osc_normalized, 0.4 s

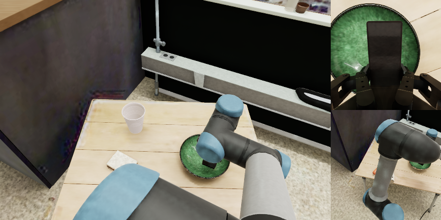R 552 -184 87, 0 0 -100, -45 -89 0, 48. Camera 145 27 822, 66 -4 -75, -4 -100 2

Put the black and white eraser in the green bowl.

[-0.004, -0.001, -0.002, 0.000, 0.000, 0.000, 0.82]
